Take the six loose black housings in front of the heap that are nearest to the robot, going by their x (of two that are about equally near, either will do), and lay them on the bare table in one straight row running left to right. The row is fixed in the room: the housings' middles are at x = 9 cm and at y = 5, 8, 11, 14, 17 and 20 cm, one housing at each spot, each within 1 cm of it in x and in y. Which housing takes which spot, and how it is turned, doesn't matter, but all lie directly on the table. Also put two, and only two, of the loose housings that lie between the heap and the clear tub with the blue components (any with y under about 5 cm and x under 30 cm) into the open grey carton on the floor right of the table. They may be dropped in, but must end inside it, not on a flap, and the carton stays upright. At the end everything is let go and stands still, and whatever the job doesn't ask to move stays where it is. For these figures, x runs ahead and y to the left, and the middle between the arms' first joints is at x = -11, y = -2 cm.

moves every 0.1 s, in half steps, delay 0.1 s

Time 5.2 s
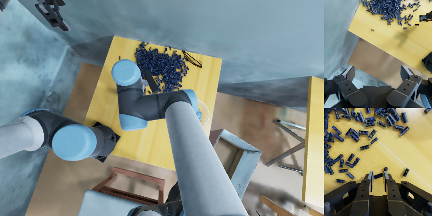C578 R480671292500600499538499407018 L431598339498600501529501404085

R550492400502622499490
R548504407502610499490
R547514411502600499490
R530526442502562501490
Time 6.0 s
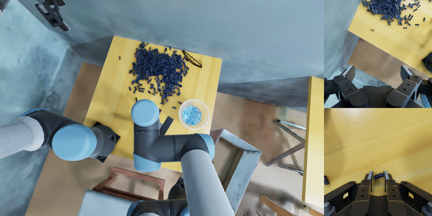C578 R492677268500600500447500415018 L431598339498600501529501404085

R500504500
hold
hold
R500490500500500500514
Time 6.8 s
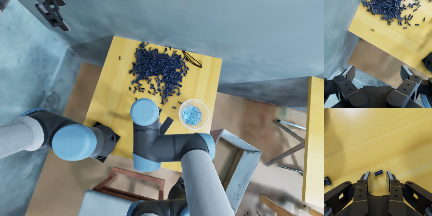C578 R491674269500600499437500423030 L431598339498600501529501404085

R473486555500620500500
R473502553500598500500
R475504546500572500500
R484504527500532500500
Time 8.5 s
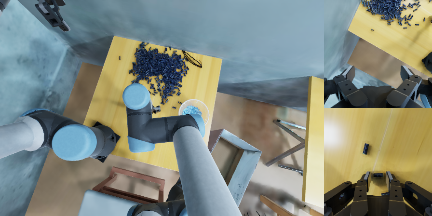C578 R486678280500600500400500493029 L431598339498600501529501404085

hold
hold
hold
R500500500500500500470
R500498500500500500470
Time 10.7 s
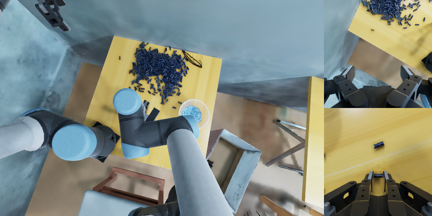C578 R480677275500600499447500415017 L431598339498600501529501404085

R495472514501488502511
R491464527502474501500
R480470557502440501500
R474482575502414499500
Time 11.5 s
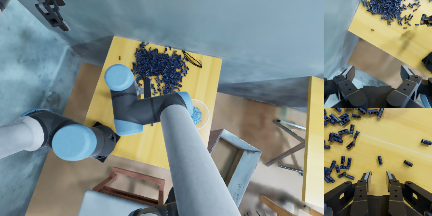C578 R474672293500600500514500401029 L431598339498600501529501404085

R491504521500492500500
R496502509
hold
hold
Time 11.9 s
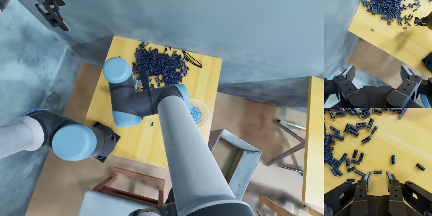C578 R472672297500600500523500403029 L431598339498600501529501404085

hold
R498510501
R498522501
R498530501
R500530500
R499522498
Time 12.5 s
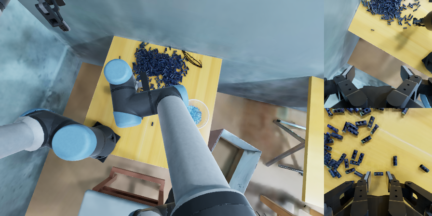C578 R472676297500600500523500403029 L431598339498600501529501404085

R501514498
R501506498
R501504498
R501504498
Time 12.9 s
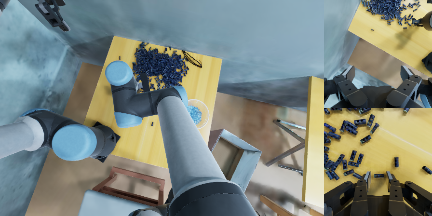C578 R472678297500600500523500403029 L431598339498600501529501404085

R501504498
hold
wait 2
R500500500500498500471
R500498500500498500471
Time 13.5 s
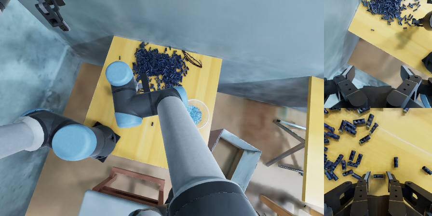C578 R472678297500600500523500403028 L431598339498600501529501404085

R500490500500500500473
R499478498500502500483
R493464483500532500483
R487452466500564500483
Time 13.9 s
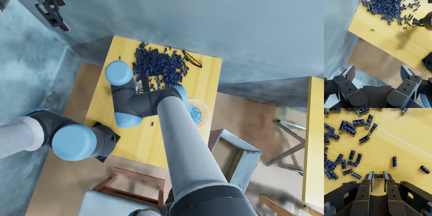C578 R472676296500600500521499402017 L431598339498600501529501404085

R477468444502602499490
R471488431502616499490
R476514442502592499490
R484526463500558500490
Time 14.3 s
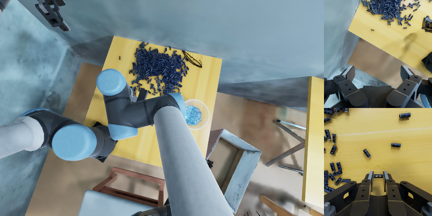C578 R468672286500600500462500407017 L431598339498600501529501404085

R493526487500520500490
R497518495500508500490
R498506501
hold
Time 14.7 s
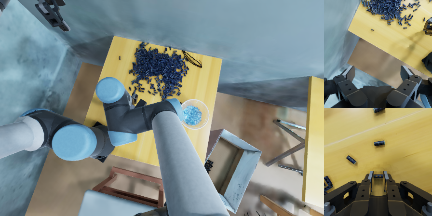C578 R467677284500600500447500415017 L431598339498600501529501404085

hold
hold
R500492500500500500514
R500482500500500500512
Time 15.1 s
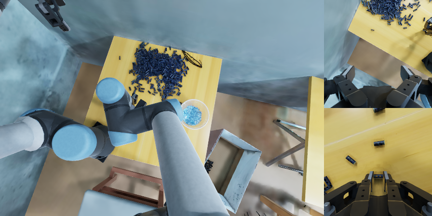C578 R467677283500600500447500415017 L431598339498600501529501404085

R497470519500484500512
R492460541502466501500
R487470576502428501500
R484484595500402500500
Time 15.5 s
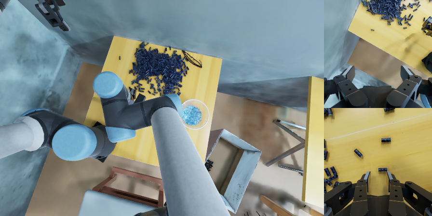C578 R466672288500600500460500408029 L431598339498600501529501404085

R483500608500388500500
R487502605500394500500
R491506581500430500500
R493506560500462500500
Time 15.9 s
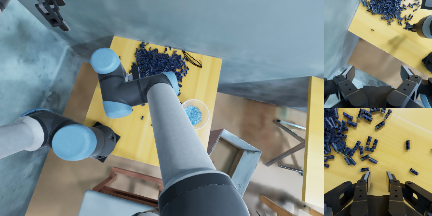C578 R463672305500600500523500403029 L431598339498600501529501404085

R497504528500492500500
R499500513
hold
hold
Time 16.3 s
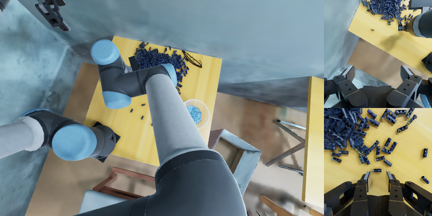C578 R462673311500600500533499406029 L431598339498600501529501404085

R501498504
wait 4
R501510502
R501522502500498500500
R501528502
R500530500
R500522500
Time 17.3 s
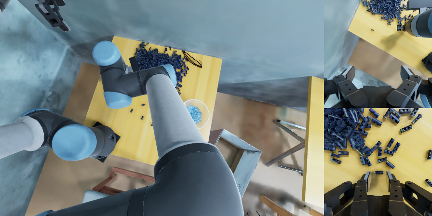C578 R462675311500600500534500406029 L431598339498600501529501404085

R501516498
R501506498
R501504498
R499504498
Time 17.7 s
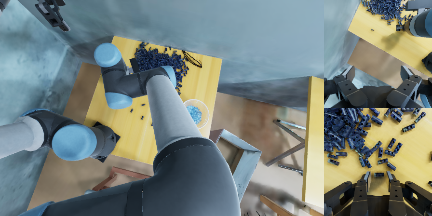C578 R462678312500600500534500406029 L431598339498600501529501404085

R499504498
hold
hold
hold
R499500498500498500471
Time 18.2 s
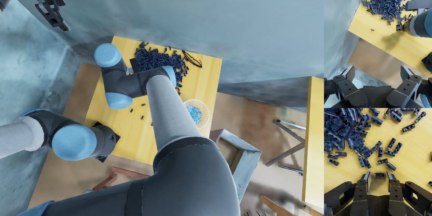C578 R462678312500600500534500406029 L431598339498600501529501404085

R499498498500498500471
R499490498500500500473
R500484500500500500483
R497468482500520500482
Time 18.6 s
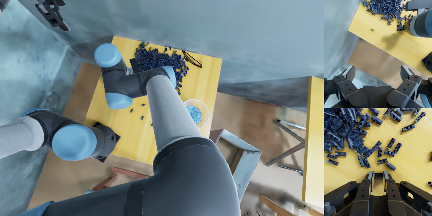C578 R462678311500600499534499406017 L431598339498600501529501404085

R495454466502538499482
R492460432502578499490
R490474414502600499490
R488496402501612502490
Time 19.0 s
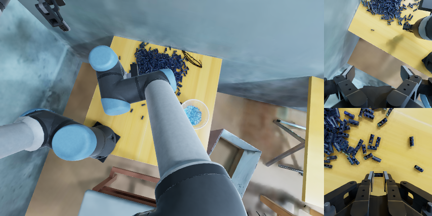C578 R462672303501600499503499400017 L431598339498600501529501404085

R488506408502604501490
R491520436502568499490
R493526465502534499490
R495522491500506500490
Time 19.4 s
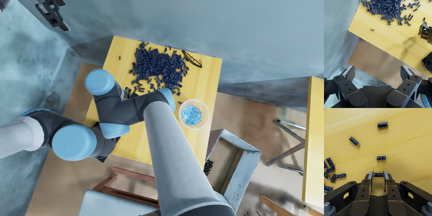C578 R460674288500600500449500414017 L431598339498600501529501404085

R499516496
R498506501
hold
hold
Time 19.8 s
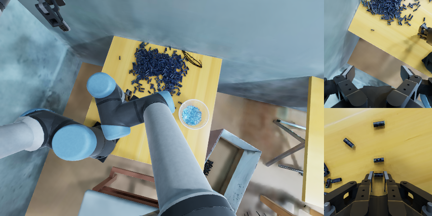C578 R460677288500600500447500415017 L431598339498600501529501404085

hold
R500488500501500502514
R500478500501502502511
R507466517500540500511
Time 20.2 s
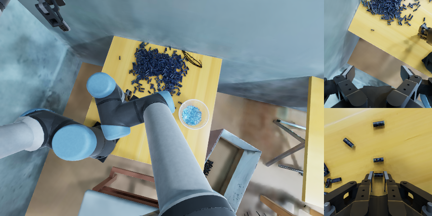C578 R460676288500600500447500415021 L431598339498600501529501404085

R515462533500576500500
R522470550502612499500
R527484555502622499500
R526496559502630499500
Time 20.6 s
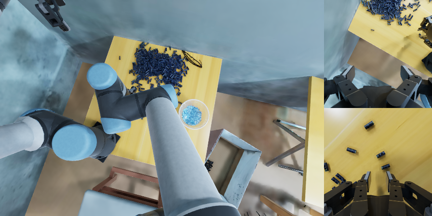C578 R463672293500600500413500450028 L431598339498600501529501404085

R528502559500630500500
R526506553500600500488
R525508549500572500488
R516504529500532500489
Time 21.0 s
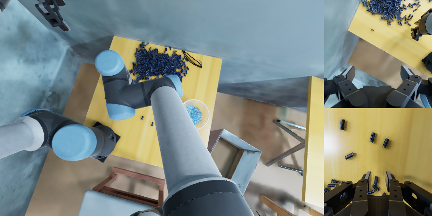C578 R467672303500600500402500521022 L431598339498600501529501404085

R506500515500514500500
hold
hold
hold
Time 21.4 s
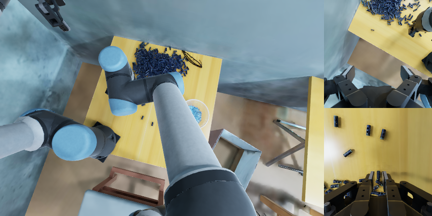C578 R469673305500600500405500530016 L431598339498600501529501404085

hold
R500510500500502500500
R500522500500504500500
R500530500
R500528500
R499520498
R499514498
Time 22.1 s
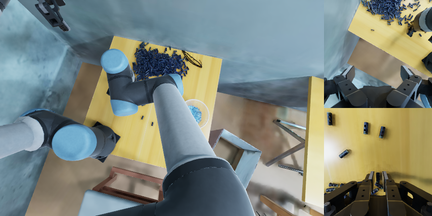C578 R469677306500600500405500532016 L431598339498600501529501404085

R501508498
R501506496
R501502496
hold
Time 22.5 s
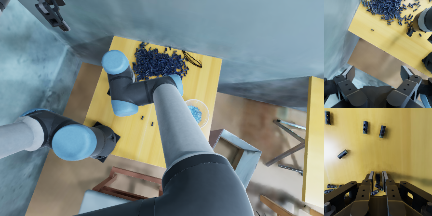C578 R469678306500600500405500532016 L431598339498600501529501404085

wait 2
R499500498500500500484
R500498500500500500484
R500490500500500500485
R500484500500500500494
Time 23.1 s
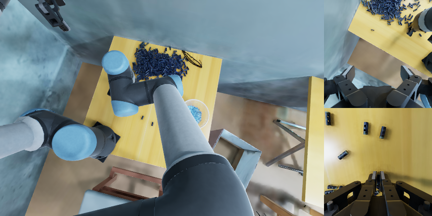C578 R469678305500600499405500532006 L431598339498600501529501404085

R502466485500478500493
R507454471502456501493
R510460446502418501493
R515476432501396502493
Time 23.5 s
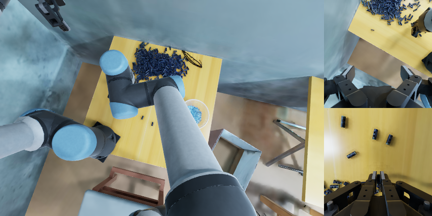C578 R470673302500600500401500514007 L431598339498600501529501404085

R516490421500380500493
R516494421500380500493
R516506421502386499493
R517514423500390500493
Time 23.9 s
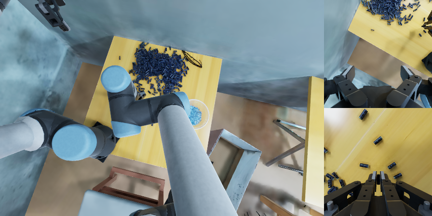C578 R472671288500600500416500445007 L431598339498600501529501404085

R513524447500428500493
R506530469500460500493
R502526491502492499493
R501520496
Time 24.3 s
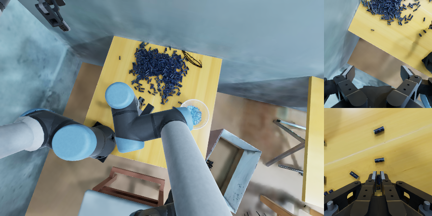C578 R474676279500600500446500416007 L431598339498600501529501404085

R500508500
R500504500
hold
hold
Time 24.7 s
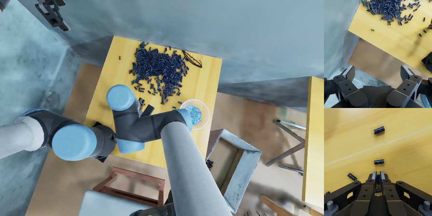C578 R474677279500600500447500415007 L431598339498600501529501404085

R500494500500500500522
R500486500500500500522
R505470511500526500522
R512458524500554500510
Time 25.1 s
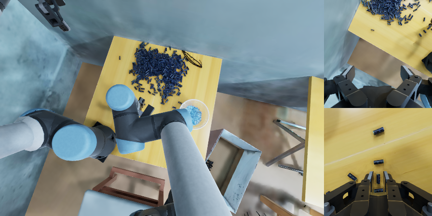C578 R475676279500600500446500416024 L431598339498600501529501404085

R523468546500590500500
R530486558500604500500
R529502556502586501500
R524504545502558501500
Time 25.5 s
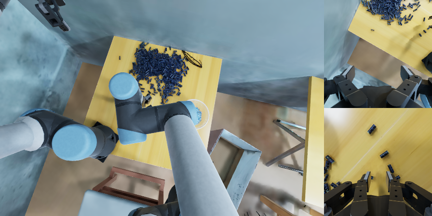C578 R479672286500600499411500455029 L431598339498600501529501404085

R513502526500524500500
R506500513500510500500
hold
hold
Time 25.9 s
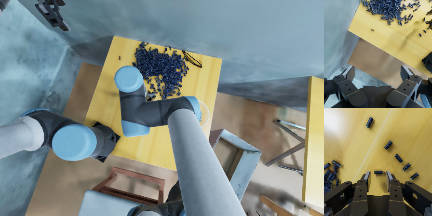C578 R481672290500600500404500471029 L431598339498600501529501404085

hold
hold
R499510502
R499520502
R498528501
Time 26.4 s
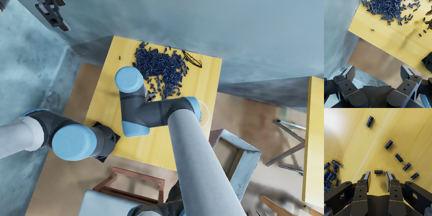C578 R481673291500600500404500471029 L431598339498600501529501404085

R499528498
R499522498
R499514498
R499508498
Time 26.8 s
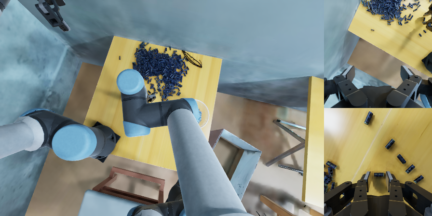C578 R481677291500600501404500471029 L431598339498600501529501404085

R499504496
R499504496
R499502496
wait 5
R500500500500500500471
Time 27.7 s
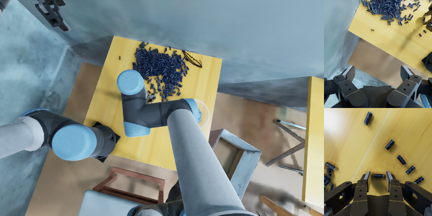C578 R481678291500600500404500471029 L431598339498600501529501404085

R500498500500500500471
R500490500500498500473
R500478500500498500483
R506464478500470500483
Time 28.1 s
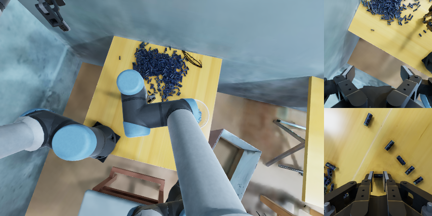C578 R481677290500600500404500471017 L431598339498600501529501404085

R514452453500444500483
R524470419500406500490
R528490404500390500490
R523518422500414500490
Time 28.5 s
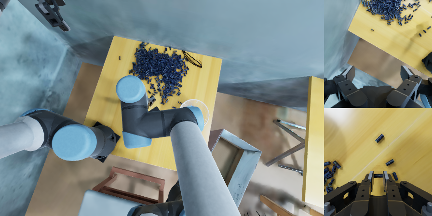C578 R483672280500600499423500436017 L431598339498600501529501404085

R516528452502450499490
R509530485502486499490
R505520495500494500490
R503508503
